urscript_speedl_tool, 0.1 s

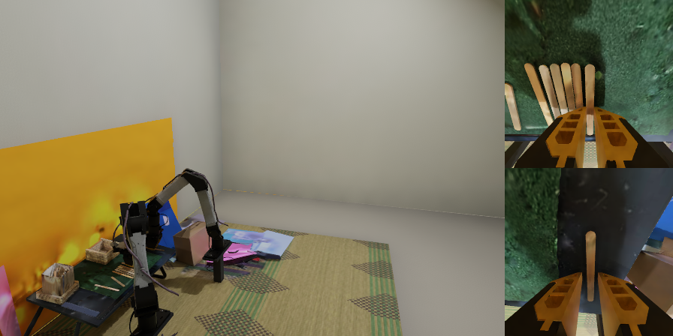R -510 828 1586, -10 99 8, 12 -6 99, 20. L -559 825 1412, -11 99 7, 31 -3 95, 8. Camera 855, 0 25 97, 100 0 0

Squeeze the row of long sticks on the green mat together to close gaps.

speedl(in_tool([0.000, 0.000, 0.000, 0.00, 0.00, 0.00]), a=5) # right
rq_move(202) # right
speedl(in_tool([0.000, 0.000, 0.000, 0.00, 0.00, 0.00]), a=5) # left
rq_move(242) # left
